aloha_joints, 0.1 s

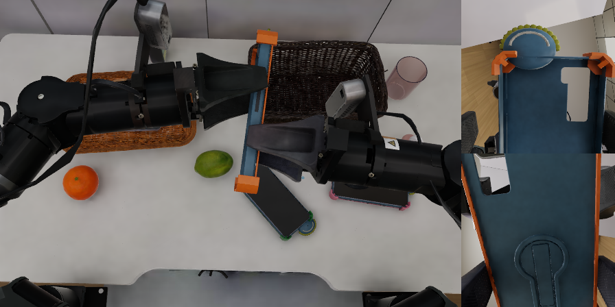R joints 25 62 -55 90 57 -13, 176 -30 474, 12 99 1, 19 -1 -98, 81. L joints -27 78 -69 -93 54 19, 238 -21 482, 15 -99 -1, -24 -4 97, 99. Camera 3 1 907, 35 0 -94, 2 -100 1
[-0.474, 1.366, -1.202, -1.620, 0.940, 0.332, 0.99, 0.433, 1.078, -0.963, 1.569, 0.999, -0.228, 0.81]

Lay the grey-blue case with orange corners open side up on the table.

[-0.485, 1.363, -1.210, -1.620, 0.933, 0.335, 0.96, 0.433, 1.078, -0.963, 1.569, 0.999, -0.228, 0.40]
